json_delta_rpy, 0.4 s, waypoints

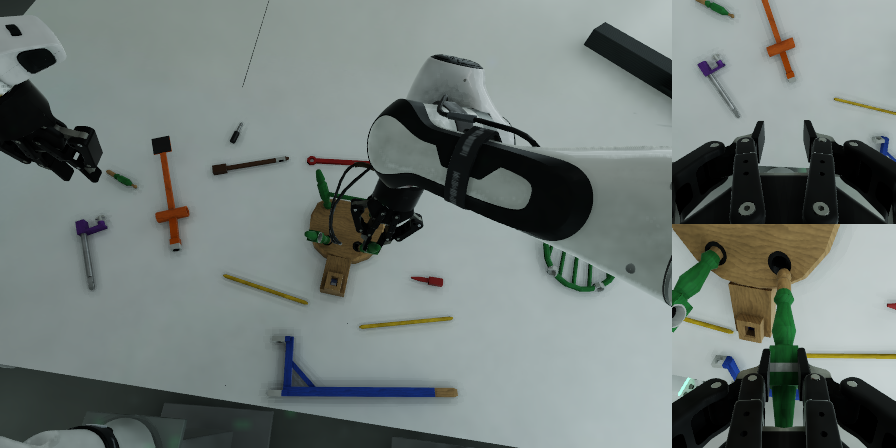R 424 -28 124, -38 20 -90, -1 -98 -21, 23. L 391 418 311, 1 -1 -100, 6 -100 1, 40. Camera 140 8 756, 45 5 -89, 14 -99 1

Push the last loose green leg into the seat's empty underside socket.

{"right": {"position": {"x": 3.4, "y": 3.9, "z": -5.0}, "rotation": {"roll": 0.4, "pitch": -0.5, "yaw": 0.5}, "grip": 0.00}, "left": {"position": {"x": 0.3, "y": -0.5, "z": 0.4}, "rotation": {"roll": 0.1, "pitch": 0.2, "yaw": -0.3}, "grip": 0.45}}
